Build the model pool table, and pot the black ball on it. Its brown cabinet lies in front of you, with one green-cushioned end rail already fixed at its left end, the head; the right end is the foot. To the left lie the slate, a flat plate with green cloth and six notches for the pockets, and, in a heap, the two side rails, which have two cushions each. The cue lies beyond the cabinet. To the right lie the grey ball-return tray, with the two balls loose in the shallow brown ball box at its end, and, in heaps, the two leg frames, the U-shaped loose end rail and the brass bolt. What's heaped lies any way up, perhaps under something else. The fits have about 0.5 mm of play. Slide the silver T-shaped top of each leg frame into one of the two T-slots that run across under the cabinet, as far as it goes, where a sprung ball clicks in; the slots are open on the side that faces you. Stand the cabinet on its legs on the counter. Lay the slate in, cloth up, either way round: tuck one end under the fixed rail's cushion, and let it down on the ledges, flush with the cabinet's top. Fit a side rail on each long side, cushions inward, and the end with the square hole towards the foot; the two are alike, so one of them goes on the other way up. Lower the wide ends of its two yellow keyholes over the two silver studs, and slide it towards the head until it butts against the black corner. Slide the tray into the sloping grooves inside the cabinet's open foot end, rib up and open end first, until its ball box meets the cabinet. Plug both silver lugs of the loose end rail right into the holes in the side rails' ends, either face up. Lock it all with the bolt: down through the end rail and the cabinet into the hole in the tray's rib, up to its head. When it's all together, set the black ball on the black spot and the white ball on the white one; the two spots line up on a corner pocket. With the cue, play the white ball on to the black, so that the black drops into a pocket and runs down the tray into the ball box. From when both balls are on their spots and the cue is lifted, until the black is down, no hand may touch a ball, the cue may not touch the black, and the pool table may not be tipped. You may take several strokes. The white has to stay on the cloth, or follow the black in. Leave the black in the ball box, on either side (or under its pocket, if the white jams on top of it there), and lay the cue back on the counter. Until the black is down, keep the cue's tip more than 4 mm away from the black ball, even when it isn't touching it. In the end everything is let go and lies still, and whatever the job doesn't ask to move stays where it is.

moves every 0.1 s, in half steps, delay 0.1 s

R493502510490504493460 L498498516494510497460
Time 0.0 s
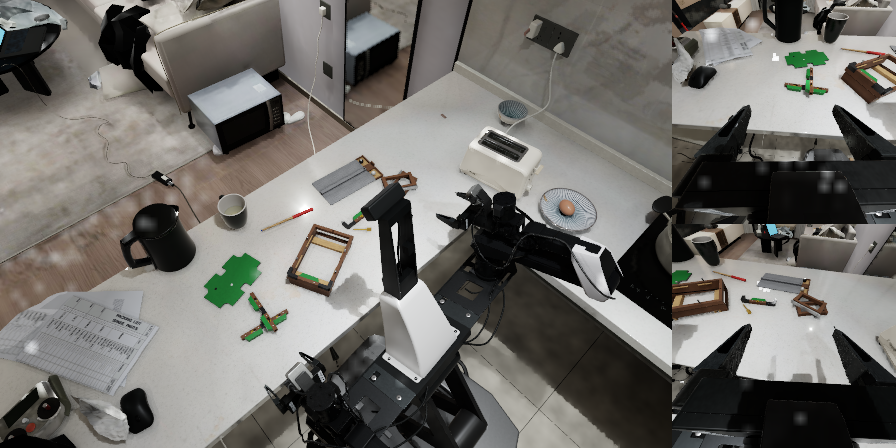C554 R586752448430532564568500573101 L471754329432534565569501572101

R488502520480510486460 L498496530487522493460
R484506529473514481460 L501498544482530490460
R484508535471514478473 L505498551482534490471
R481512538469514477485 L502500554480532491483
R478512538468512478495 L506502558482534490494
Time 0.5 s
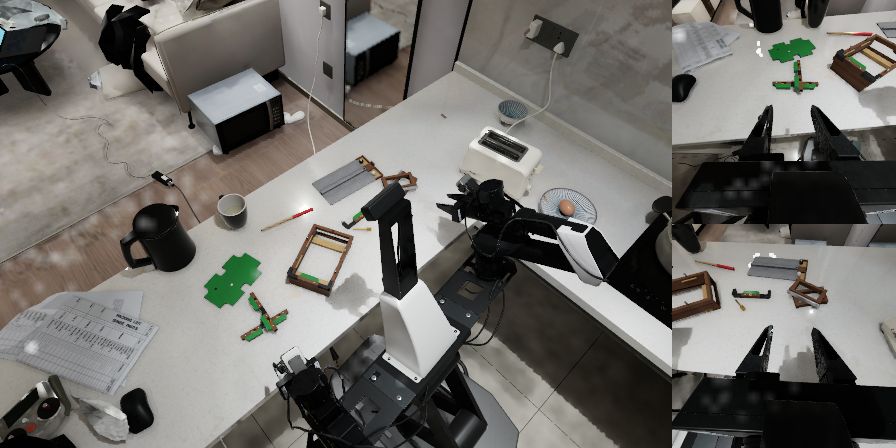C554 R582752454440552561574506567043 L471754338449547572583505555041

R482516542468514475500 L508504562480532488500
R484516544469514477500 L512506567479532490500
R485518548468514478500 L521506577480536491500
R485518548468512478500 L530506582483538491500
R494514534480510486500 L516506551489522494500
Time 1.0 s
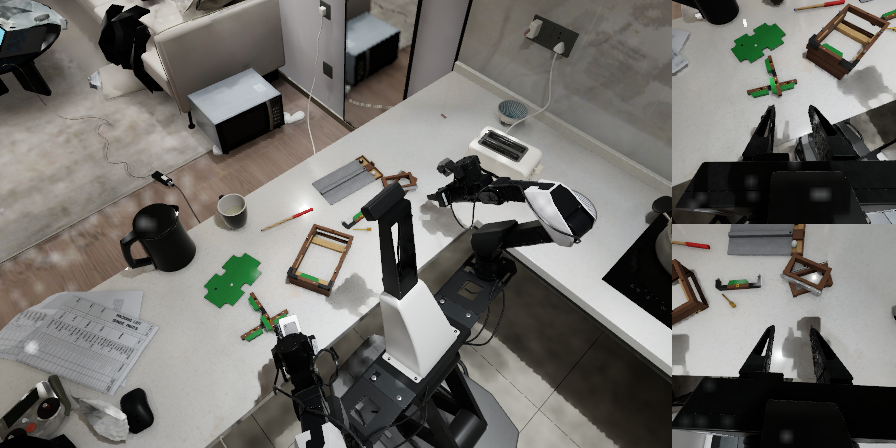C554 R578756463458575550582508557043 L474755354473562574595505531041

R494514531482508487500 L519508548489520497500
R494514534478508486500 L523510558487524498500
R491510537480508488500 L525510557489524497500
R492514535480510488500 L525512557486522497500
R495516535478510488500 L530512563486522497500
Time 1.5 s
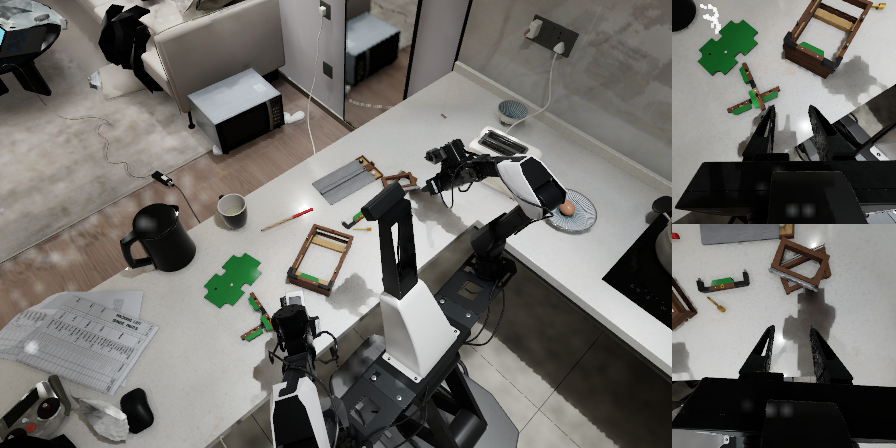C554 R576759470467586539585509552043 L478758366486569571599505515041

R494516537478508488500 L532514564486522497500
R495516538479510487500 L533518563487522498500
R495516538478510488500 L536518566487522501500
R495516538479510490500 L539518566487522501500
R498518538478510488500 L543520564487522498500
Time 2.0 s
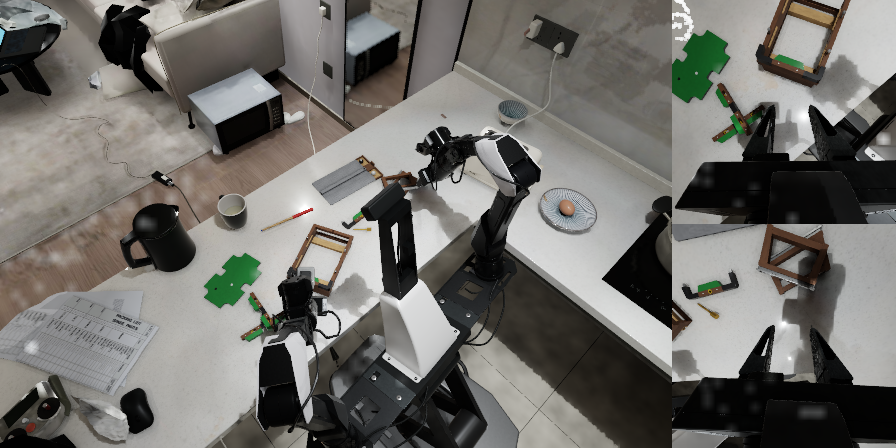C554 R574762478478594525589509544043 L486762381498577564600504497041

R497520540478510488500 L541520566489520500500
R497518540478508488500 L541522563489520500500
R495520538478508488500 L543522561490520501500
R497520540478510488500 L544524563492520500500
R497520540478510488500 L546524562492518500500
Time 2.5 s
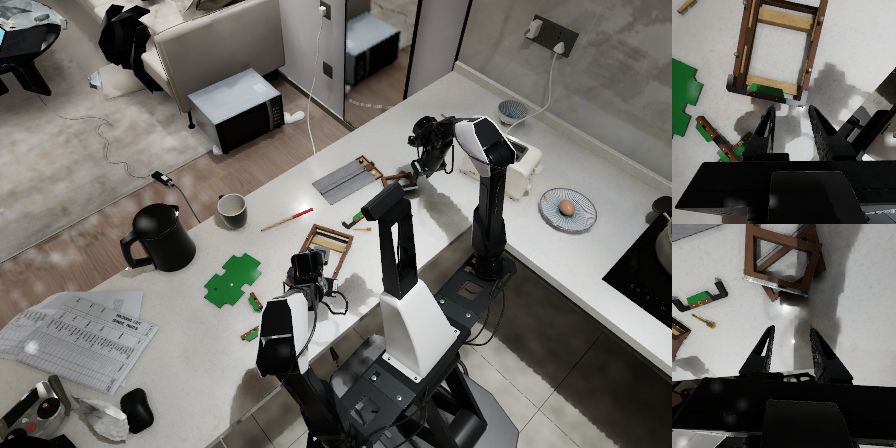C554 R572765486488599509593508537043 L494767396508582556598503482041

R497522540478510488500 L544526560492518500500
R495524541478510488500 L546526562492520500500
R497524540480510488500 L543526559492518500500
R501516527487506493500 L528518537494512500500
R502516525487506493500 L524514530497510500500
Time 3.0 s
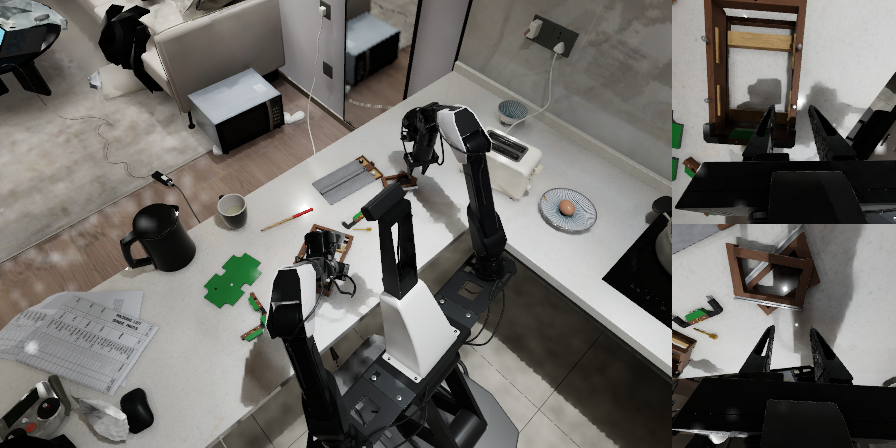C554 R571770493497600494595505530043 L503773409515586549595501469041

R502516525483508491500 L522512529497510500500
R500520531483508491500 L526514533497510500500
R502520525485506493500 L524514524497510500500
R504512518493504496500 L517506514500506500500
R504510516493504496500 L510500507
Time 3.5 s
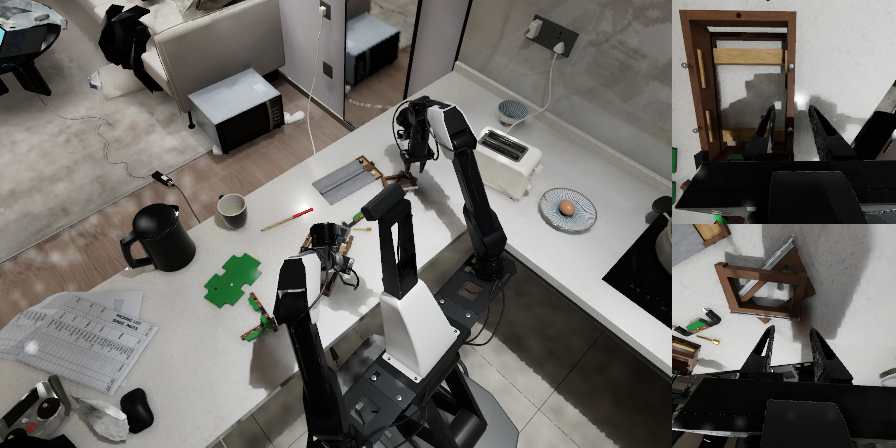C554 R570773498502598483597502526043 L506776414517587546593500464041

R504510513492506494500 L506498503
R503514517490506496500 L506498503
R505516514490506496500 L507498502
R504514516492506494500 L506498500
R504512516492504494500 L504498501
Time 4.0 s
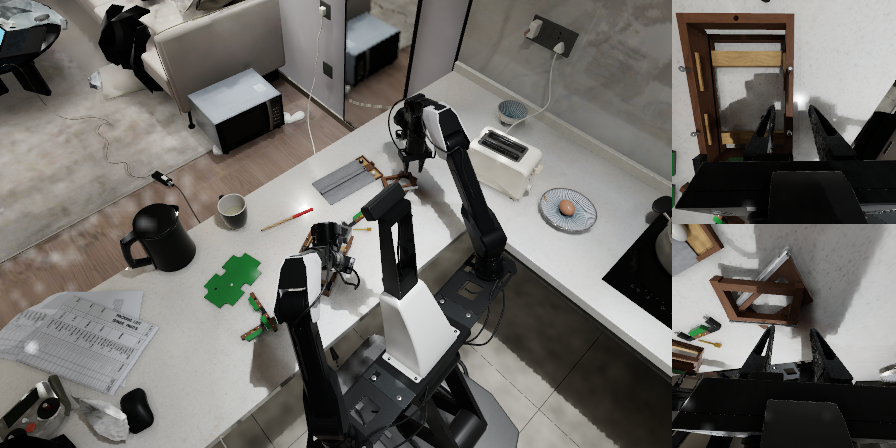C554 R570775500505597476597500523043 L507776414518587546593500464041

R504510513494504497500
R504508507
R506502503
R506498503
R506498503
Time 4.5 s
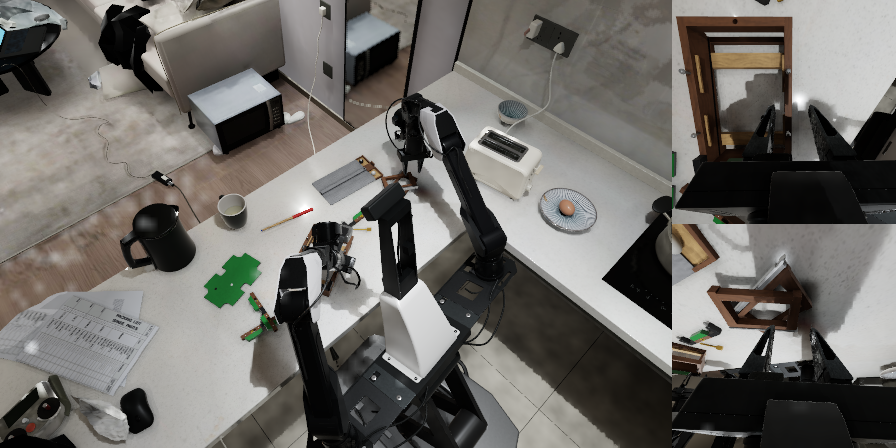C554 R570777502507596474598499522043 L507776414518587546593500463041

R506498503
R504498501
hold
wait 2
R499514496 L498512507
R496524493 L497522514
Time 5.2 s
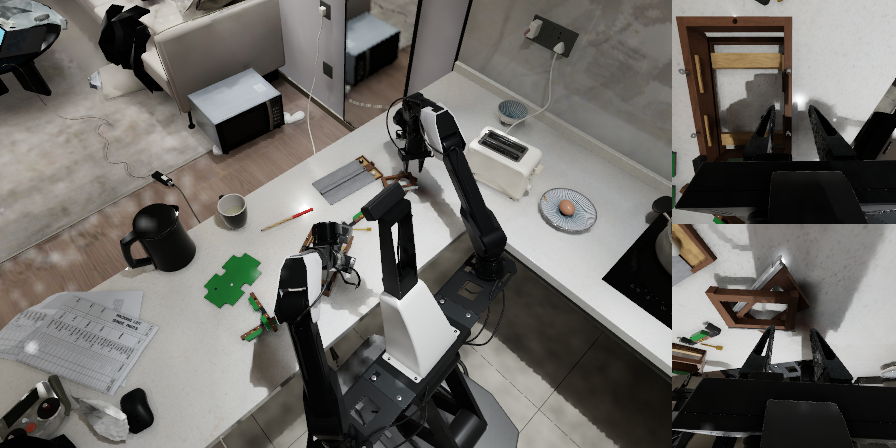C554 R570777502506596474598499521043 L507776415518587546593501463041

R496526490 L494528514
R497522491500498500500 L494526511
R496518493 L493520510
R497516494500498503500 L496516507
R499510496 L494512506
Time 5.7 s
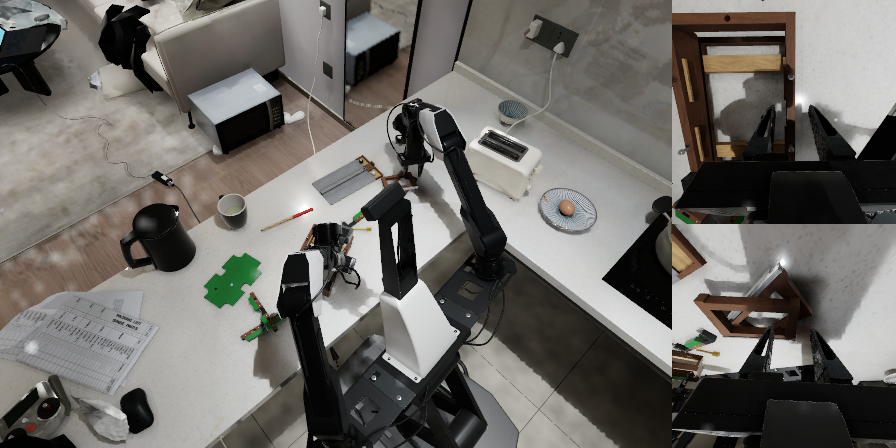C554 R571782501506596474598499521043 L508782417518587546593501463041

R499510496 L497512506
R499512496 L496514507
R499516496 L496514507
R499510496500498500460 L496510504500498500460
R497504497500498500460 L496504501500498500460
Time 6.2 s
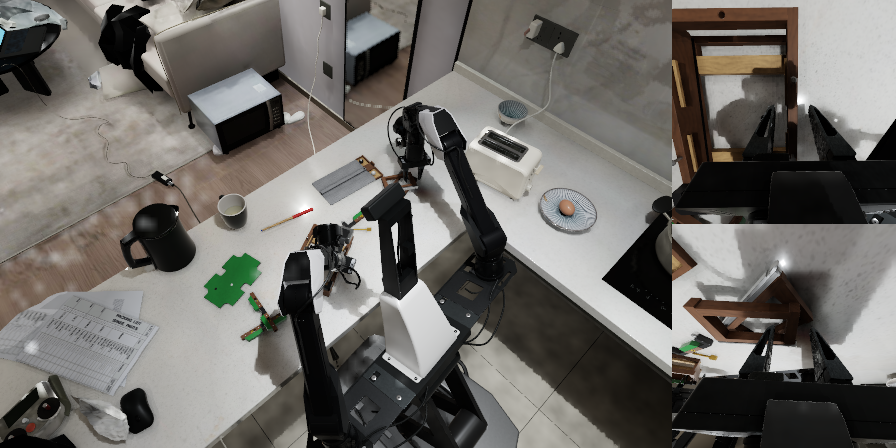C554 R571785501506596474598500521029 L508784418518587546593501463027

R496500499500498500471 L494502500500500500473
R497500500500500500486 L494502500500500500490
R499502499500500500486 L494502500500498500490
R499502499500500500486 L494502500500498500490
L496500501
L496500501
hold
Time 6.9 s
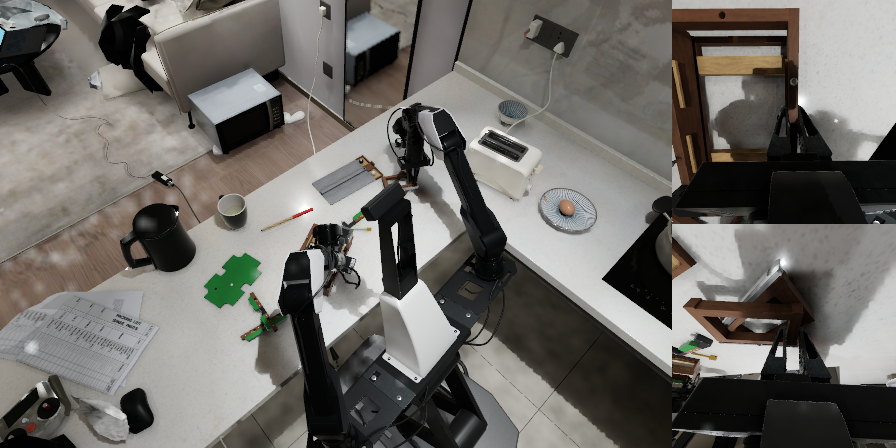C554 R571785500506596474598500521014 L508784419518587547593501463010

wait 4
R501474501 L500474497
R501450504 L501448496
R485450481497506506490 L480436511504498499490
R468462458496512510490 L460434533513496499490
R477478459496508507490 L464456529510496499490
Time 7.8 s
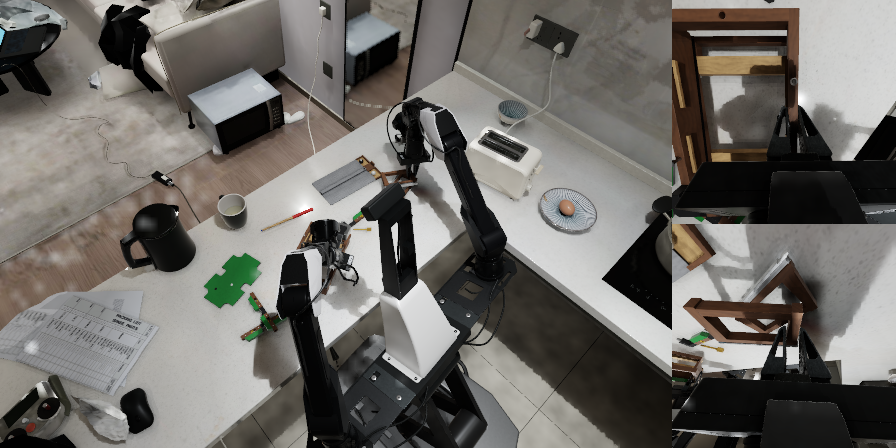C554 R568778497502596472599502516014 L504776420518586547593500464010

R471486456496506510490 L456466526510494499490
R464492446493512513490 L451466530511496497490
R464494437491514511490 L441462537514494497490
R463492436491512511490 L440454539517494497490
R461492434491512514490 L444448534518498499490
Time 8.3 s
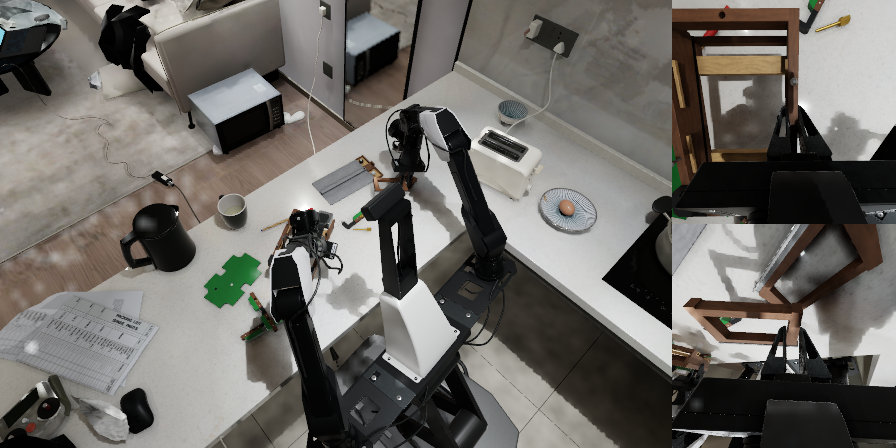C554 R559777485491594467599512506014 L492770426517582554595501468010

R463494436491512514490 L449444533518498499490
R464492434493512513490 L461432532521500499490
R461492434491514514490 L477422531524504499490
R464492437491512514490 L487420529525506498490
R466492436493512513490 L507418524525508498490
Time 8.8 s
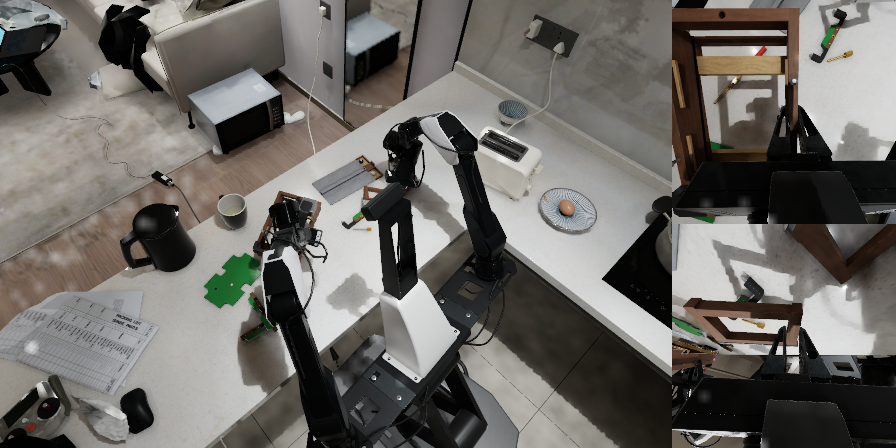C554 R549776469475589462597523492014 L484757433520572566594504467010

R464492434491512514490 L525420517524512499490
R464492434493510515490 L538420513524514499490
R466492436491512514490 L554420509524518499490
R463492433490514515490 L561424502525520500490
R466492436490512515490 L562430498524518499490
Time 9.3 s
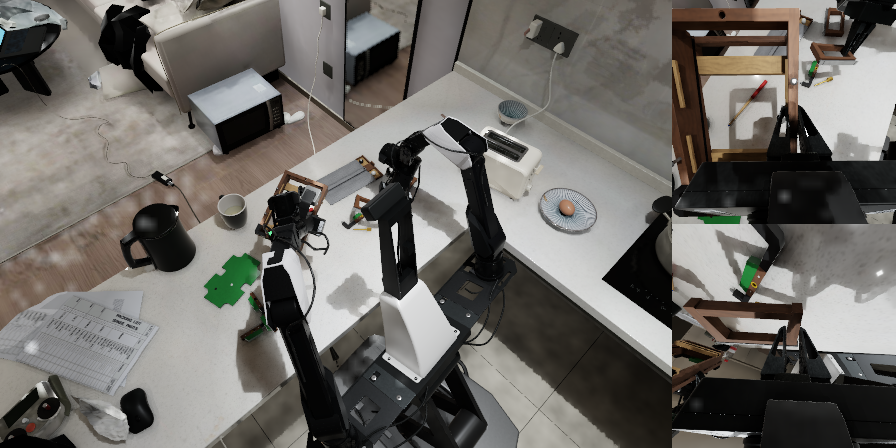C554 R540775455460582459592532476014 L491743435528561574590509458010

R467490434490510515490 L562438492521518499490
R466490433490510515490 L562442487521520502490
R467490434490510515490 L560446484521520502490
R466490433488510517490 L550452482523520503490
R464488432488512517490 L543458481523520506490
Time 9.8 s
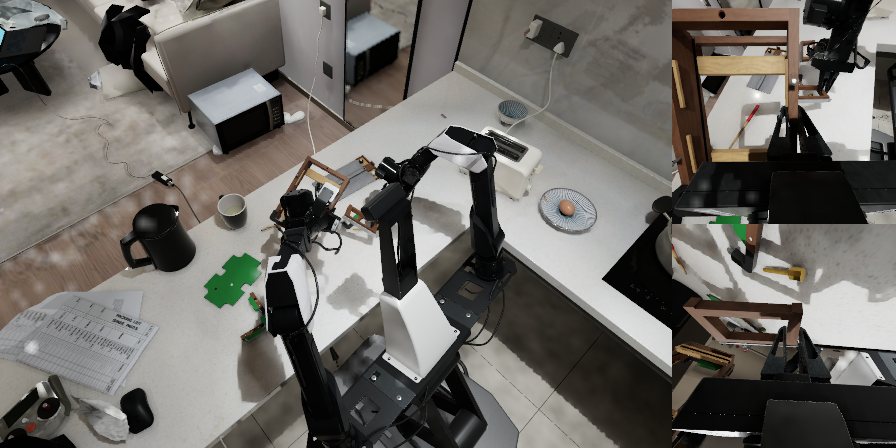C554 R531774440446573458583540461014 L503733433538549578583518448010

R468490436490510515490 L537464481521518505490
R470490437490510515490 L526472483521516505490
R468490436488512517490 L512478486524514507490
R471490439490510515490 L503484489521512507490
R475492440490510513490 L492490494523510506490
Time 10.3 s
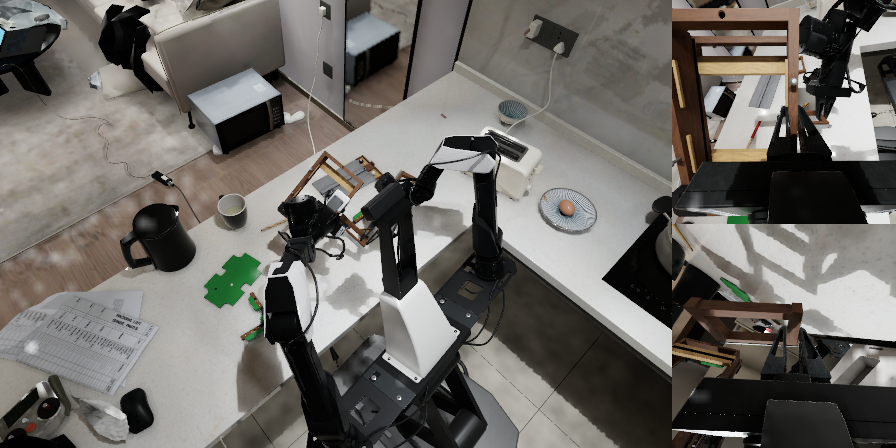C554 R522771425431560459572546447014 L508730429546539579574532441010

R475494446491510511490 L486494500524508507490
R480496450491506511490 L484498501521506507490
R486500466493504507490 L490496501514506503490
R486496488 L493496504516508502490
R484492504 L494496508517510500490
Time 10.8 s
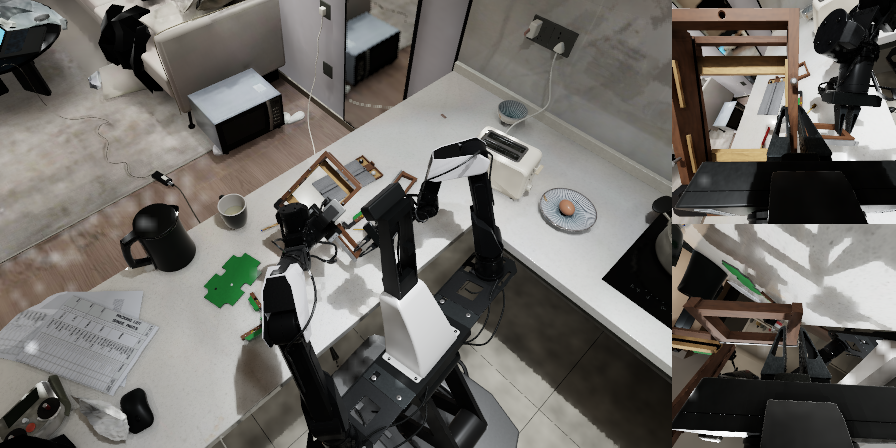C554 R518770415425552459565546440014 L505730429550529581569543442010

R481486512 L494500508517508500490
R483484514500502503490 L494500508514506500490
R487486510 L497498506511506500490
R493492507 L504494507511508497490
R497496506 L511494509514512495490
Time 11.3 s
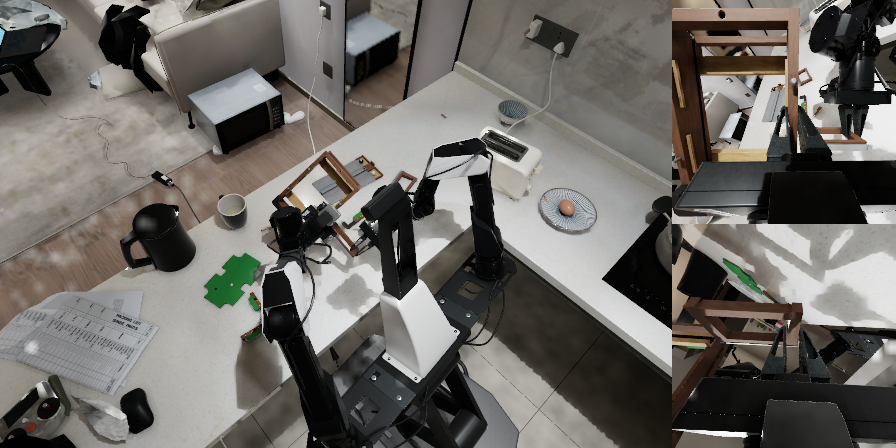C554 R515767416425552459565547440014 L504732431556521580566548442010

R499496504 L514496509516514493490
R499498504 L511498506511510495490
R499498504 L506496503506504497490
R499498504 L504490501
L503486500
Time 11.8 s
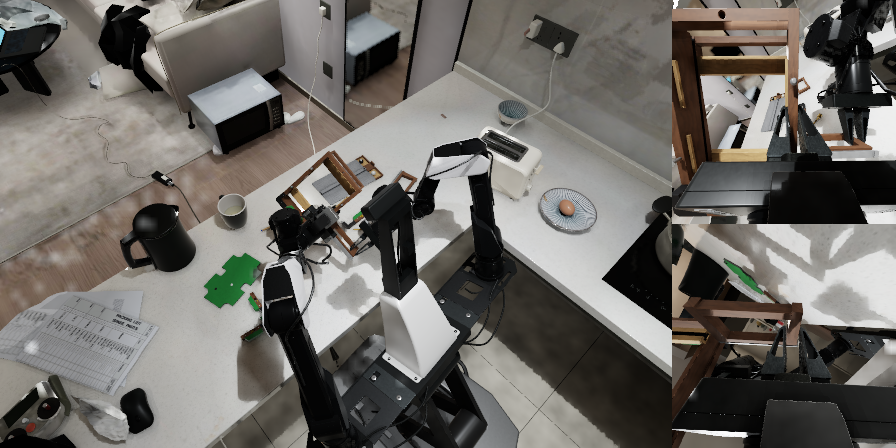C554 R515767417425552459565547440014 L505733432561515578564549441010

L503486500
L503488500
L503488500
L503490500
L501492499
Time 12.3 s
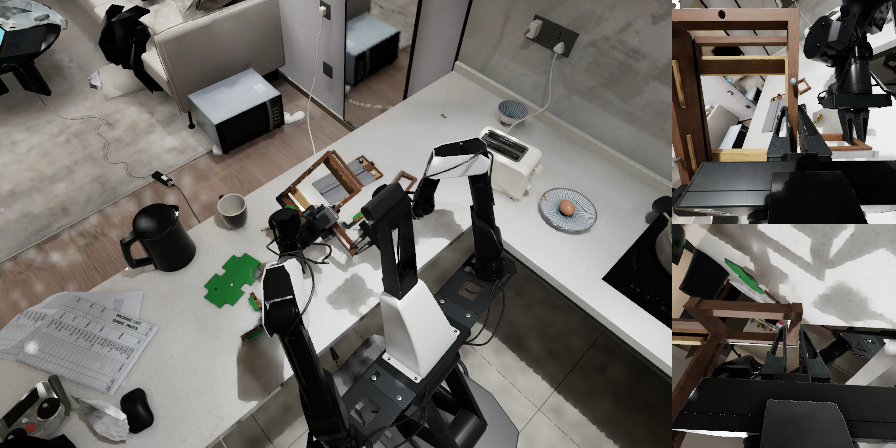C554 R515767417425552459565547440014 L505732432561514578564549441010

L501496499
hold
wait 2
R494496503
R491492506
R490488510
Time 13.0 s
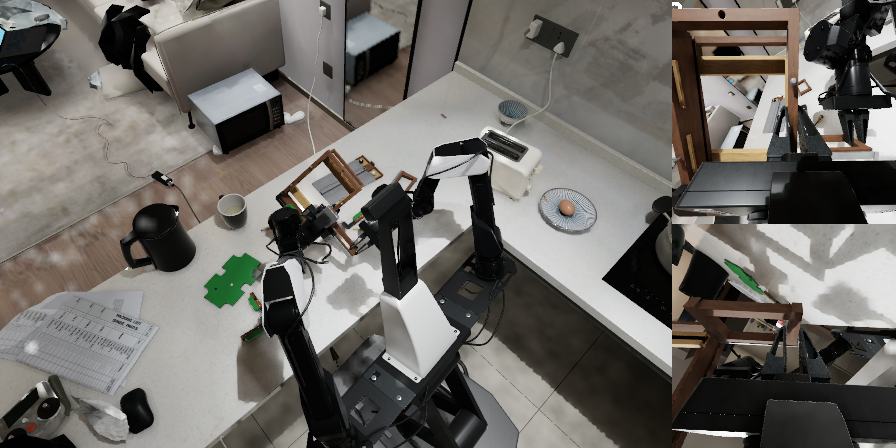C554 R514767417425552459565546440014 L505731432561513578564550441010

R490488510
R493494507
R497498503
hold
hold
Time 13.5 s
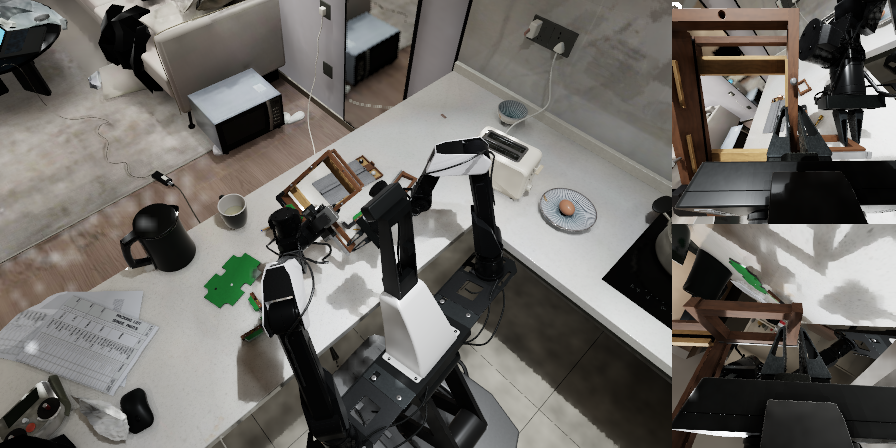C554 R513765419424551459564547439014 L505731432561513578564550441010

hold
R499500501
R497498503
R496496504
R496496504
R496496504
R496494504
